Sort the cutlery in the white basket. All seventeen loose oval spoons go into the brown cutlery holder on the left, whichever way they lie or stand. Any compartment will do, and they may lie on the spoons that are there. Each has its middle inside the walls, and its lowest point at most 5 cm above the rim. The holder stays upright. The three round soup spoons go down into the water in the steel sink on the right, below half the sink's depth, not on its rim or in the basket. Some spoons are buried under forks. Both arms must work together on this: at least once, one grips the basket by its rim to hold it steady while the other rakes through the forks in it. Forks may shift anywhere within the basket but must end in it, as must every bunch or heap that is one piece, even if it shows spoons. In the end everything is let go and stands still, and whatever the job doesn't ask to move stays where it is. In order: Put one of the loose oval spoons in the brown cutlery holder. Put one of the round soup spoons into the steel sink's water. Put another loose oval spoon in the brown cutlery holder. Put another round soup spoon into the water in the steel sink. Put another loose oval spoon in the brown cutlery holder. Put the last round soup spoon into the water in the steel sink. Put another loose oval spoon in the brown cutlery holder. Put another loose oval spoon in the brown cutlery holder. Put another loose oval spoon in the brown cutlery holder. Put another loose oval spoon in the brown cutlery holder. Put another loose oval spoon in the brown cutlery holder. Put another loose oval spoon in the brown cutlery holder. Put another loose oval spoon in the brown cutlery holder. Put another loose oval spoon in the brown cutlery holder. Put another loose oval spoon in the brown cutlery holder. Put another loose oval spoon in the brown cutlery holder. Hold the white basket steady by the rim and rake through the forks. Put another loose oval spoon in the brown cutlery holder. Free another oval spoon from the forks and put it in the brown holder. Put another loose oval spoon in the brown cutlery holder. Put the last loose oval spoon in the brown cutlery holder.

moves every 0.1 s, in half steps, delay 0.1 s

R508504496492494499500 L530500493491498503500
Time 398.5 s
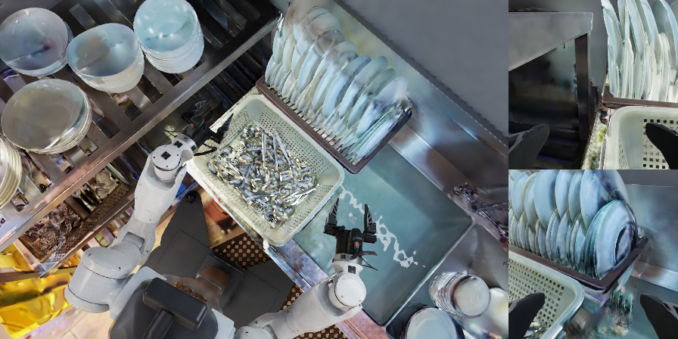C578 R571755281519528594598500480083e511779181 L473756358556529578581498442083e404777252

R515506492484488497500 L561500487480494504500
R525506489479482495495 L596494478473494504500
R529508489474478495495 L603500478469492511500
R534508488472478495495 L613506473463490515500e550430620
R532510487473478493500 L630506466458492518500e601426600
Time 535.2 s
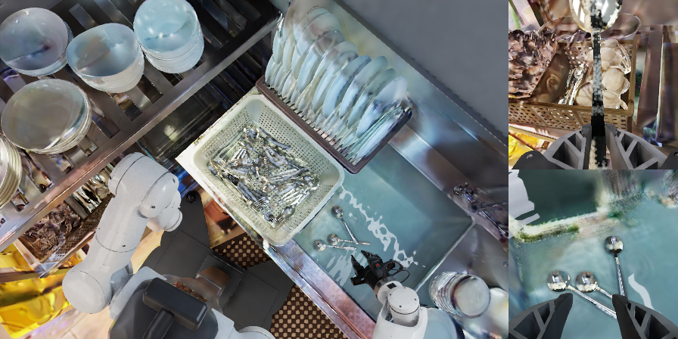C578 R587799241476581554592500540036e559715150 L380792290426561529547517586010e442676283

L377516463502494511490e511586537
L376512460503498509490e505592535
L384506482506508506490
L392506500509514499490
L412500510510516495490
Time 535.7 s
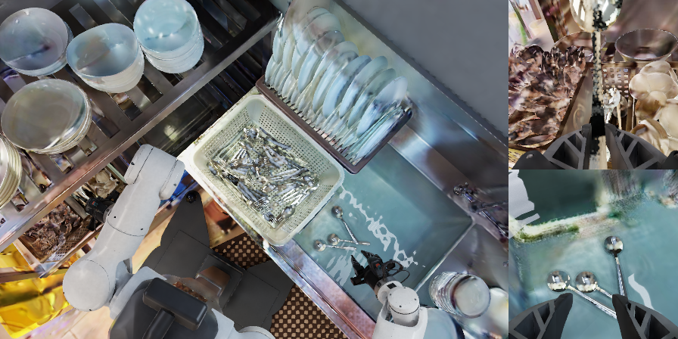C578 R587799241476581554592500540036e559715150 L351797286425556536550513585010e439697293

L431498517510518495490
L452508518507518492490
L463518515505516491490
L480536508498512487490e474550508
L491552501493508483490e482544504
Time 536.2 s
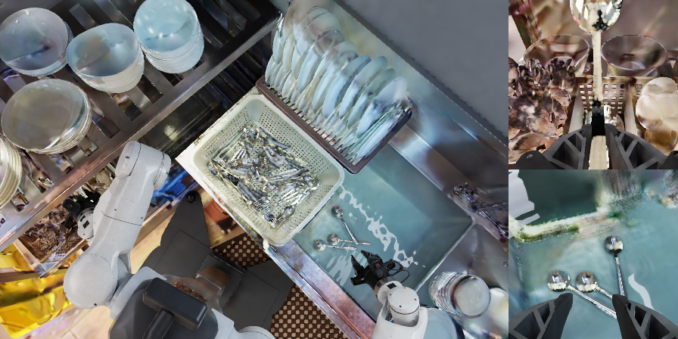C578 R587799241476581554592500540036e559715150 L339801290437561548563503578010e428711299

L497554501491506484490
L499550497489502488490
L500544500491500490490
L500538500491498490490
L501532498492498493490
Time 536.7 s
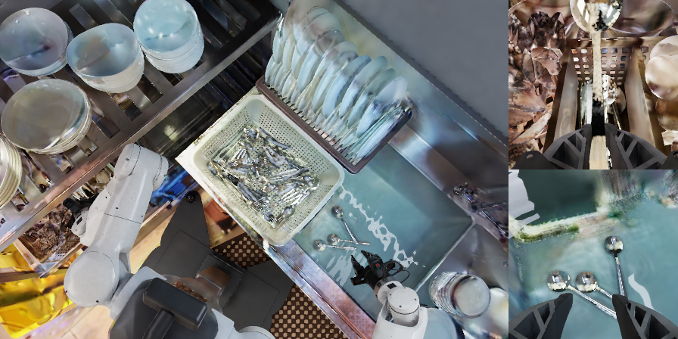C578 R587799241476581554592500540036e559715150 L340813289446571544565502576010e425718300

L498526499493498496490
L501524498493498496490
L500520500495498496490
L500512500
L500504500
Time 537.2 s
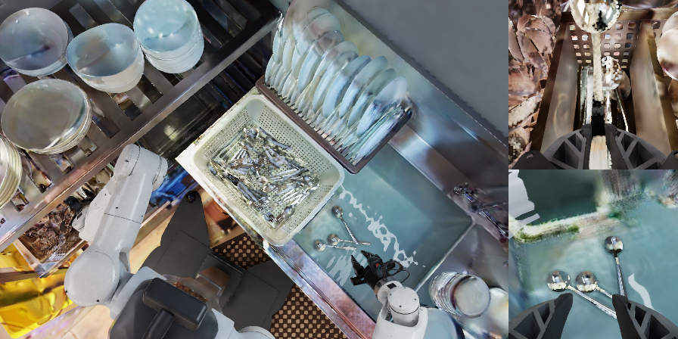C578 R587799241476581554592500540036e559715150 L340819289448576539564504577010e424719300

hold
hold
hold
L499500497500500500514
L499500497500500500513
L500500500500500500510
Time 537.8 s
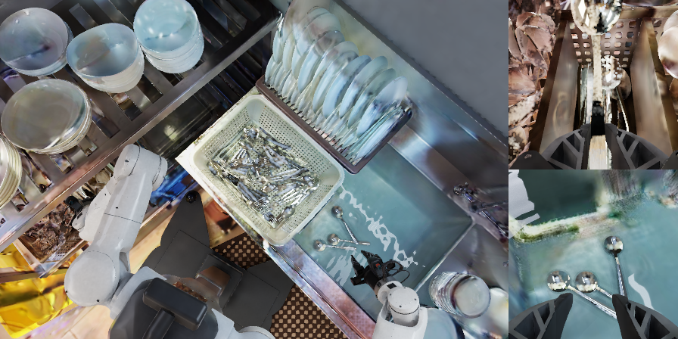C578 R587799241476581554592500540036e559715150 L340819289448576539563504577021e424719300

hold
hold
hold
L510472495507498511500
L523444489512494521500
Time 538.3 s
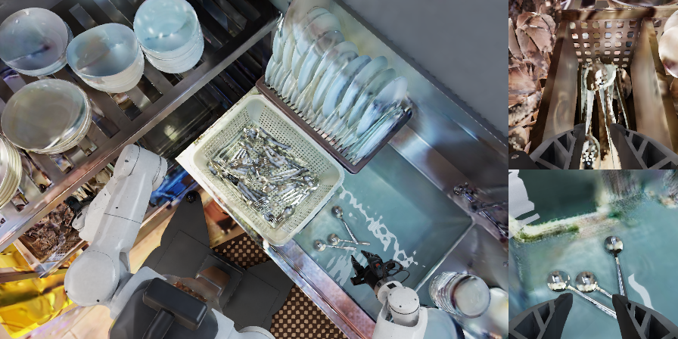C578 R587799241476581554592500540036e559715150 L340817289445573540563505578022e427716299

L549422481514490528500
L561408481516488535500
L592428491507490523506
L613450504499492510506
L622462520497494501509e566384436
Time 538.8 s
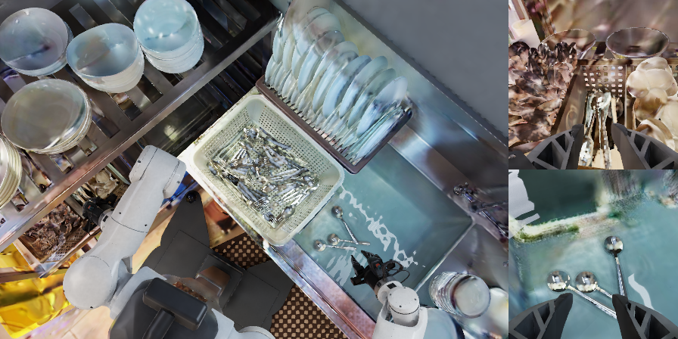C578 R587799241476581554592500540036e559715150 L359799287426555539553511584027e442699291

L624470521495496496506e545390435
L626468526497498491507
L626464528501496485505
L624458527503490480505
L622452526502486475500
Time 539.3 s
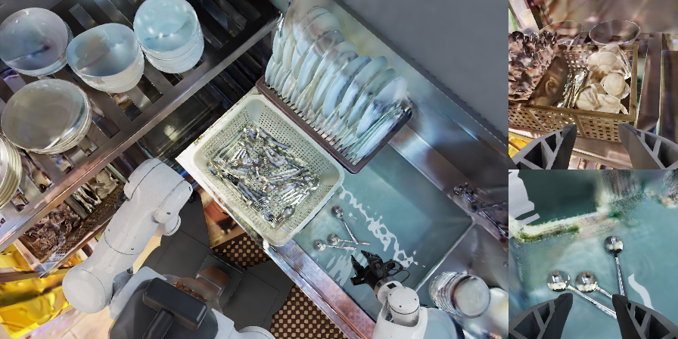C578 R587799241476581554592500540036e559715150 L390790291429563531548510587037e446671275

L618446525504480470500
L613442521503476467500
L611440521502474463500
L608438524505474461500e452444437
L605438521504474463500e463456441
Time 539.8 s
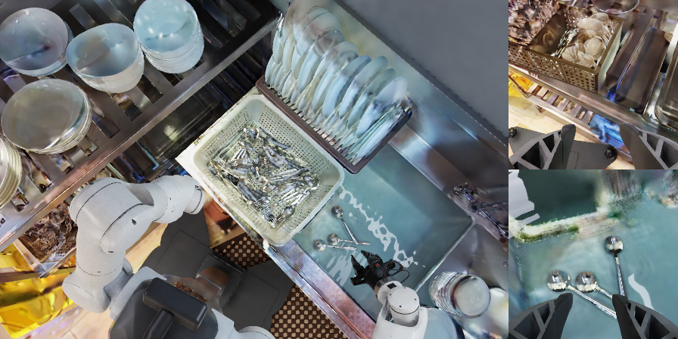C578 R587799241476581554592500540036e559715150 L418775295446582517528498596038e434651261

L603438520504474463500
L611446521504472463500
L616450520504472463500
L622466520503474465500e508498488
L628478520503476465500e528506493
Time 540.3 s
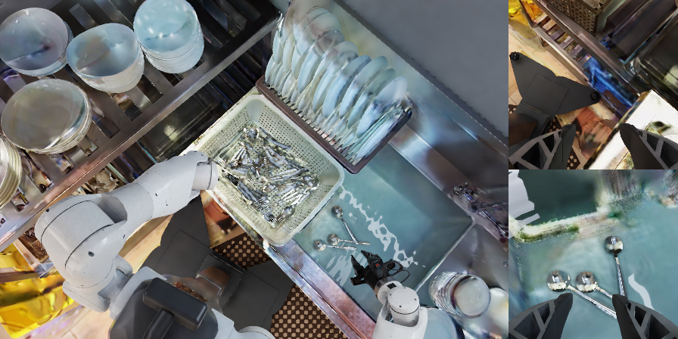C578 R587799241476581554592500540036e559715150 L447763298472596508500492600038e428646255

L629500518503480472500
L627514518502480475500
L625526512501482477500
L624530514503484478500
L625532512501486479500
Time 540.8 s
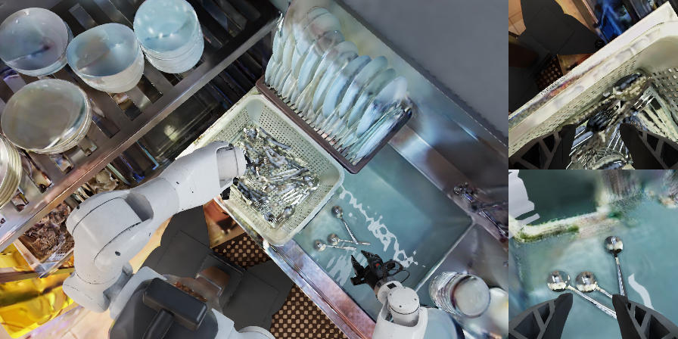C578 R587799241476581554592500540036e559715150 L480766302494600506479492598038e438652258

L626532513501486479500e538546543
L626532513501484477500e533550547
L625532511499484477500
L616530512501486479500
L611528510502486482500
